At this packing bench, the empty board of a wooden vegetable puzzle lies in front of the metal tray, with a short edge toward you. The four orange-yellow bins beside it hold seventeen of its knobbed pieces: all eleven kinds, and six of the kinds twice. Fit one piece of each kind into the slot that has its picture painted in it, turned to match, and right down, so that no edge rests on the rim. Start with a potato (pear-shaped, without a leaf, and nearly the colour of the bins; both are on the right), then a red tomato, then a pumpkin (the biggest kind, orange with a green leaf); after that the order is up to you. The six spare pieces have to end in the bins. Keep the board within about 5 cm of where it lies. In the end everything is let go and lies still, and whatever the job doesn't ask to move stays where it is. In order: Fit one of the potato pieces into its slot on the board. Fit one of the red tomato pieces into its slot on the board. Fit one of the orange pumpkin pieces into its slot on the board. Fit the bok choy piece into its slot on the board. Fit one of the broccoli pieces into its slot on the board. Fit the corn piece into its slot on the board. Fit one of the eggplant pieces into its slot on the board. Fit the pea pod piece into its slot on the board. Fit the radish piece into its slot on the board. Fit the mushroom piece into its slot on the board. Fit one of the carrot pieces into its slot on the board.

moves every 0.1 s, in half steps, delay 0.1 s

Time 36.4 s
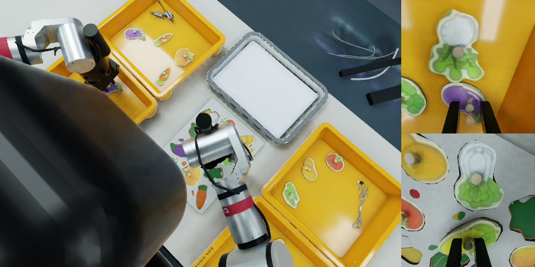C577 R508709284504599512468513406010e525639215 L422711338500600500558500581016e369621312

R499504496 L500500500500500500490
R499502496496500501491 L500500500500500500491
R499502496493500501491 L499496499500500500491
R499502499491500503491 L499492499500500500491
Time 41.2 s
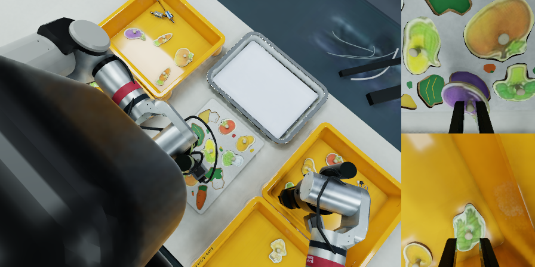C577 R569708250500600500403500474022e543628192 L485705284504599512424511436010e437627320

R500512500 L500514500
R501514501 L501516499
R500512500 L499514499
R500508500 L497510497
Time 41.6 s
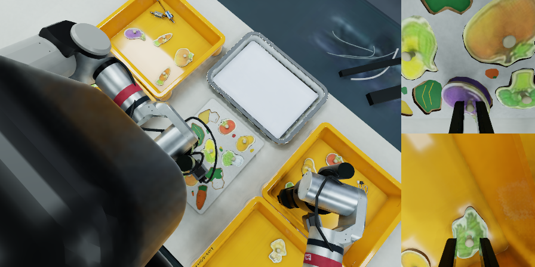C577 R569711250500600500403500475022e542629193 L485708285504599512424511436010e437628319

R500504500500500500478 L499506496
R500500500500500500478 L499504496
R500500500500500500491 L499504496497498500491
R500500500500500500491 L497504494
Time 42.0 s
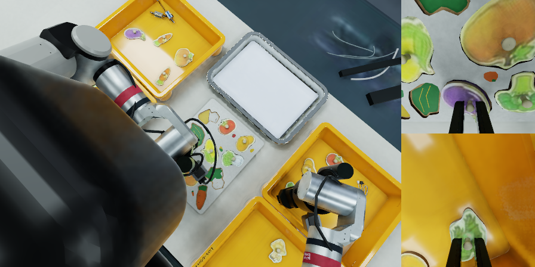C577 R569711250500600500403500475010e542629194 L485710284504599512424510436010e437629319

R500496500500500500491 L497502497494498503491
R500492500 L499502499490500504491
R500486500 L499502501490500504491
R499482499 L499502501491500503491
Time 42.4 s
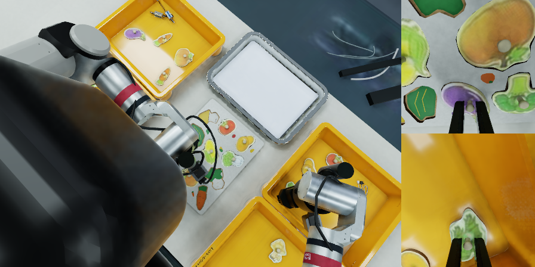C577 R569710250501600500403501474010e543629193 L485710283502600506424506436010e436629319

R499482499 L500502503491498503491
R500482497 L500504503490498504491
R500490500 L500502503493500501491
R500496500
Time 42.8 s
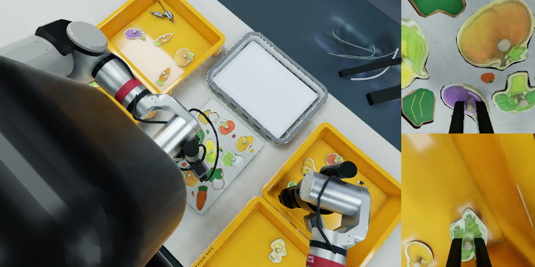C577 R569707250501600500403501474010e543628192 L485711283500600500424500435010e435628320

R499500499
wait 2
R497482500 L497500500500500500514
R497464500500498500491 L499502501500500500514
R490444510500482500491 L496482504500494500511
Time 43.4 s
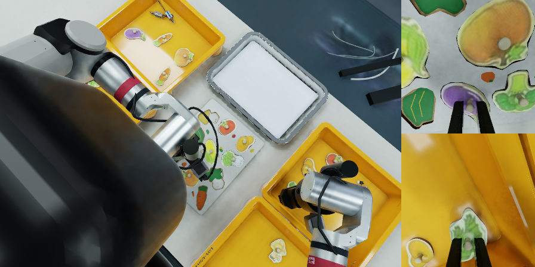C577 R568704250500600500403500474010e544627192 L484711283500600499424500435015e434628321

R477432516497468500491 L493460507501488501500
R457448533499442499491 L474434522500464500500
R441472542499420499491 L460420536501444499500
R428490546496412498491 L438442554501424499500
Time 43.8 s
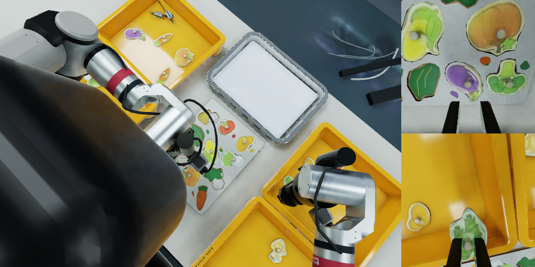C577 R562693254501600499417500444010e547624193 L480701286500600500438500421021e429625325

R425496552497408497491 L431464558499410499500
R424500550497406497491 L419486566500404503500
R427500551497406497491 L422496563500404500500e392494503
R425500552500406497491 L421502562500404500500e390490494
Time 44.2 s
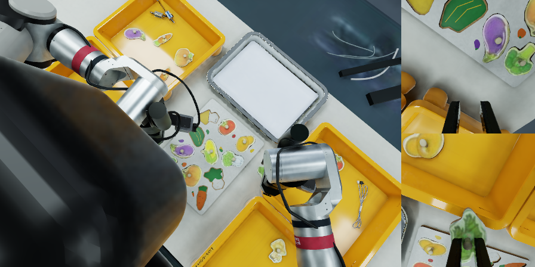C577 R546693265504600498472499404010e547623202 L466694299500600500501500400021e410622330

R425498552500408497491 L421502562500404500500
R425502552502408496491 L422500563500404500500
R425504555502406496491 L421500562500404500500
R425508552502406496491 L421500562500404503500
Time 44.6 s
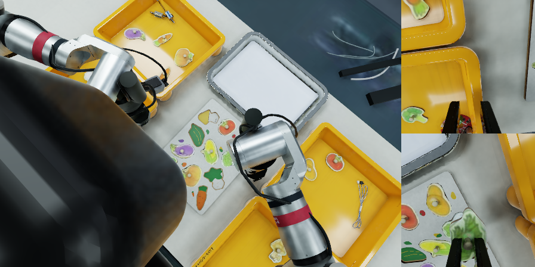C577 R531693275506600502541499409010e545623213 L450694312501600500568499427021e389616329

R425512552502408496491 L419500563500404503500
R427516551503408497491 L419504566500404500500e426460474
R427518551503406497491 L418510564501404501500e433468467
R428520549503408497491e464508546 L416520563500402503500
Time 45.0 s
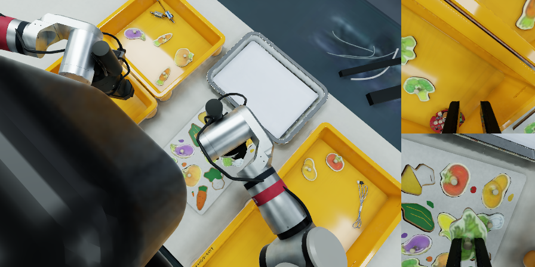C577 R515696286505600508591498458010e540622224 L434695325501600500600499491021e374607326

R425520549504410499491e459508547 L419524563499404501500
R434520544504424499491 L418528564500404500500
R445518538503432500491 L419532563501404501500
R467514523500458500491 L431532552500418503500e477524464
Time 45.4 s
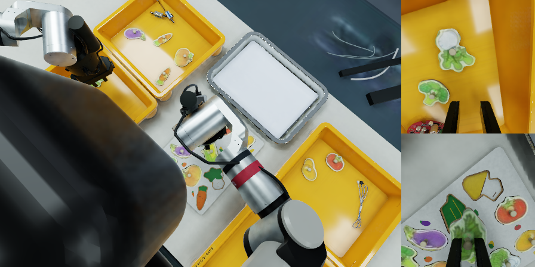C577 R500700296500599512598498520010e533623233 L417700339500600500581500559021e365603320

R484512512501480499491 L447528540500434500500e484532466
R494510506500490500491 L468520522499458499500
R499506501 L483514511499480499500
L497508506500492500500
